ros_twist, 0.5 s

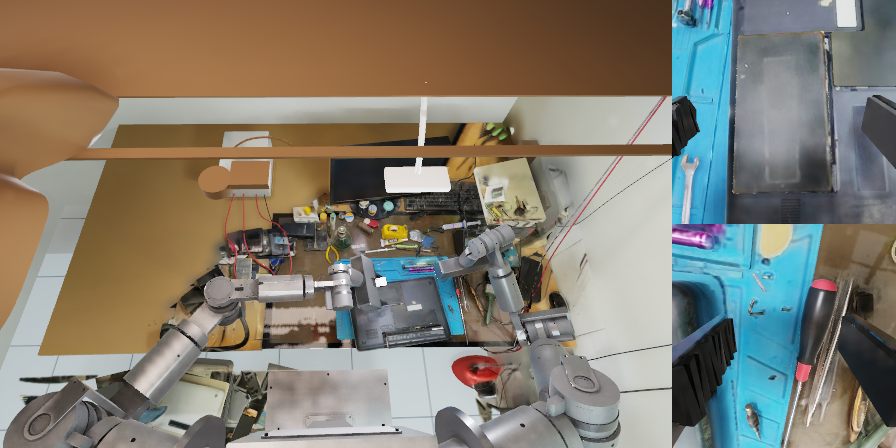R 477 -463 59, 6 -9 -99, 17 -98 10, 54. L 420 -188 94, 5 -53 -85, -99 -10 0, 89. Camera 69 5 1269, 46 -3 -89, -3 -100 2

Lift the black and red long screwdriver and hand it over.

right_twist: {linear: {x: 0.012, y: -0.041, z: -0.008}, angular: {x: -0.01, y: -0.03, z: -0.24}}
right_gripper: {position: 0.054}
left_twist: {linear: {x: 0.000, y: 0.000, z: 0.000}, angular: {x: 0.00, y: 0.00, z: 0.00}}
left_gripper: {position: 0.088}
